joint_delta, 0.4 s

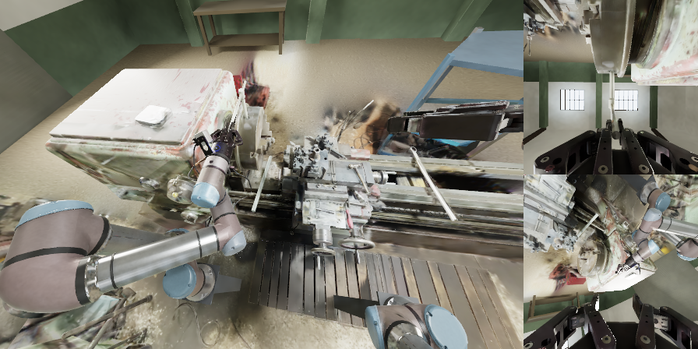R joints 101 -115 72 -98 -53 -4, 280 -99 968, 50 71 -50, -65 69 32, 60. L joints 33 -103 127 -205 -33 1, 520 303 730, 100 0 2, 0 100 0, 13. Camera 31 77 1162, 54 14 -83, 14 -99 -7

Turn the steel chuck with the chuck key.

R500500500500500500501 L541495441638457440487
